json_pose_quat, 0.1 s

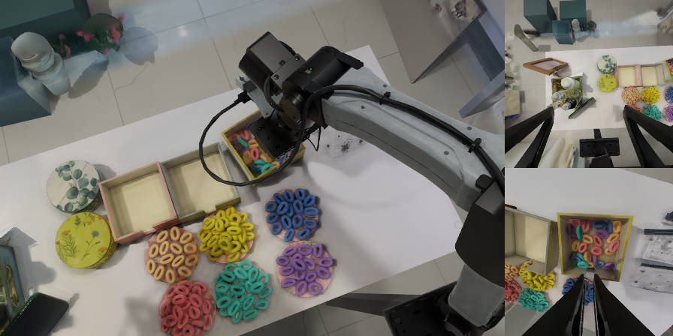R 372 -124 99, 10 16 -98, 30 -95 -12, 15. L 280 350 320, 48 -1 -88, -3 -100 -1, 98. Camera 150 -4 759, 28 -10 -96, -35 -94 0
{"right": {"position": [0.372, -0.124, 0.099], "rotation": [0.069, -0.984, -0.150, -0.064], "gripper": 0.015}, "left": {"position": [0.280, 0.350, 0.320], "rotation": [0.000, 0.968, -0.014, 0.249], "gripper": 0.098}}

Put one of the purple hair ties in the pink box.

{"right": {"position": [0.375, -0.129, 0.056], "rotation": [0.099, -0.975, -0.197, -0.025], "gripper": 0.013}}
